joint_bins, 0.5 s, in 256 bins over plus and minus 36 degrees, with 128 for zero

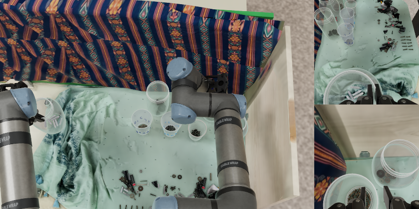R joints 91 -68 92 -113 -121 91, 613 -216 176, 0 -52 -85, -100 0 0, 30. L joints 107 -87 85 -78 -120 110, 447 358 364, 0 -52 -85, -100 0 0, 7. Camera 72 -32 1459, 38 3 -92, 8 -100 0

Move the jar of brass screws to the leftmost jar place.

128 130 130 124 128 128 1 128 128 128 128 128 128 0
